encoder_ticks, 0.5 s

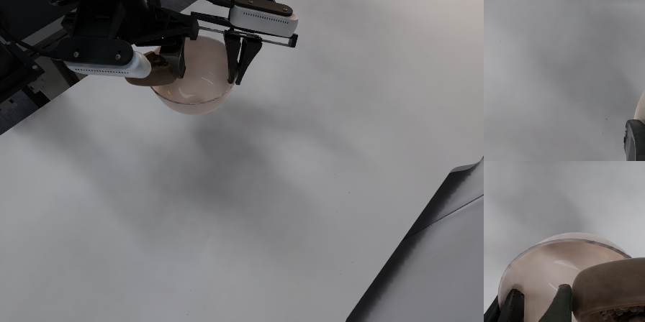R joints 24 95 -70 1 63 82, 299 -168 194, 5 11 -99, -84 -53 -10, 76. L joints -38 120 -79 -43 27 43, 357 -59 126, 22 -56 -80, -74 -63 24, 4. Camera 611 -330 545, -30 34 -89, 75 66 0
2322,3123,1254,2060,2767,2976,76,1617,3415,1147,1556,2351,2533,4

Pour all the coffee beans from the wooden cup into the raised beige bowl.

2346,3113,1233,2029,2780,3014,35,1603,3389,1161,1570,2330,2507,0
